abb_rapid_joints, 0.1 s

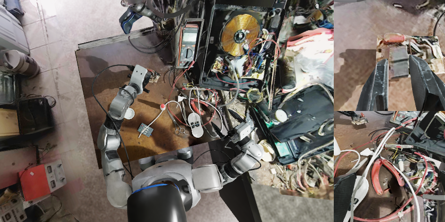R joints 18 -15 -72 -39 22 46 82, 161 -287 106, 90 35 -27, 35 -94 -4, 82. L joints -75 22 -38 27 -49 56 -7, 429 -31 55, 56 -54 -63, -69 -72 0, 17. Camera 199 -59 705, 8 -3 -100, -26 -96 1
T_ROB_R: MoveAbsJ [17.9,-15.3,-71.9,-38.8,21.5,46.5,82.1], vmax, fine, tool0;
T_ROB_R: g_MoveTo 82.2;
T_ROB_L: MoveAbsJ [-74.5,22.4,-38.2,27.0,-48.6,56.2,-6.9], vmax, fine, tool0;
T_ROB_L: g_MoveTo 17.2;

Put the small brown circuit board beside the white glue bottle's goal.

T_ROB_L: MoveAbsJ [-73.4,33.8,-44.7,31.0,-51.7,47.8,-15.4], vmax, fine, tool0;
T_ROB_L: g_MoveTo 3.9;
